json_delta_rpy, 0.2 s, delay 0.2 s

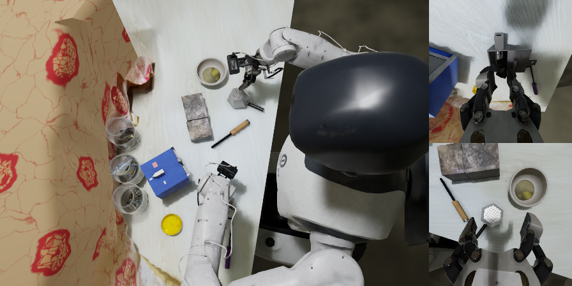R 294 -394 143, 54 20 -82, 35 -94 1, 100. L 285 88 72, 0 0 -100, -94 35 0, 22. Camera 269 191 1206, 6 -27 -96, -98 -20 0

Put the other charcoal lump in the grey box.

{"left": {"position": {"x": -0.3, "y": -1.9, "z": -10.6}, "grip": 0.00}}
